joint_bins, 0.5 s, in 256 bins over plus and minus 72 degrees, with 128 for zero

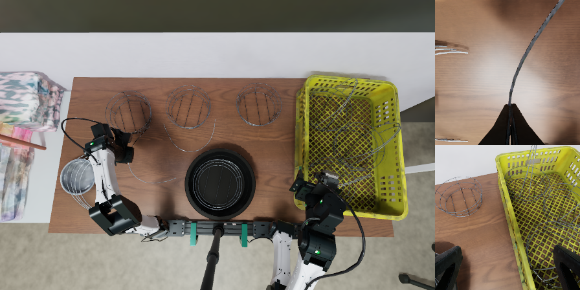R joints -17 42 66 -59 -1 -1, 214 -316 340, 79 -24 -57, -29 -96 0, 90. L joints 26 104 85 -70 0 29, 305 403 135, 2 2 -100, -4 -100 -2, 1. Camera 149 -1 1102, 22 1 -98, 2 -100 -1

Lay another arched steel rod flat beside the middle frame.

128 128 128 128 128 128 254 86 131 125 135 129 20 0
